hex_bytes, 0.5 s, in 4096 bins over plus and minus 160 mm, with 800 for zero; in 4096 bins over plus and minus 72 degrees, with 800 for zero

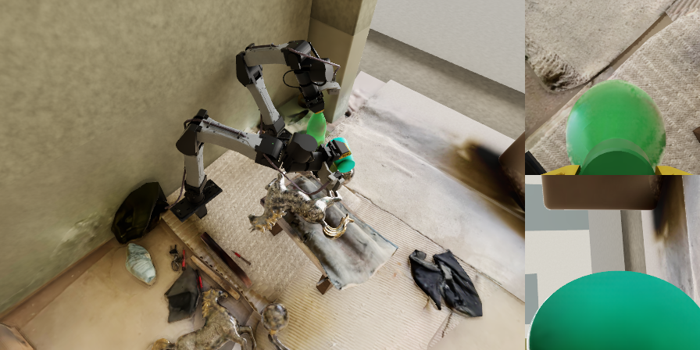R 248 720 590, 94 25 24, -23 97 -13, 63. L 215 775 900, 44 90 -1, 11 -6 -99, 29. Camera 1197, 0 80 60, 100 0 0

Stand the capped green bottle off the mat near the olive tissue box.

800800800800800800C2A9645849138717F970DFFF
